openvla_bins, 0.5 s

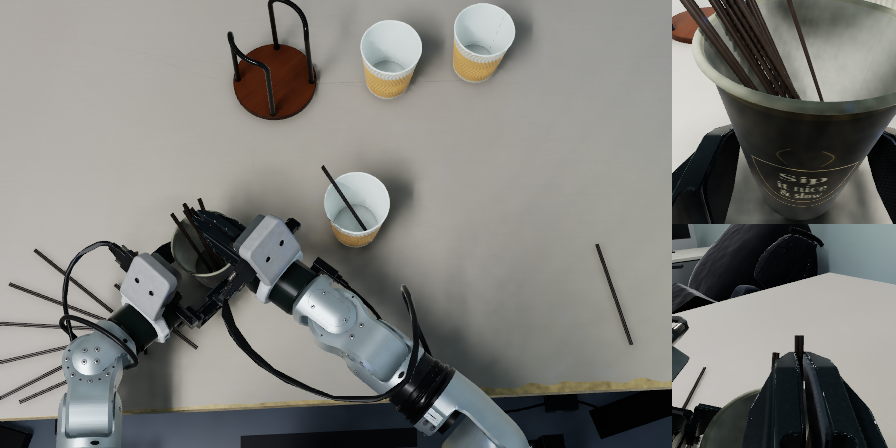R -135 -4 859, -80 -57 19, 60 -75 29, 3. L -139 39 935, 63 -61 48, 76 62 -22, 61. Camera 939, 0 -32 -95

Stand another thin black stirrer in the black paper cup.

128 128 128 128 128 128 0 128 128 128 128 128 128 181
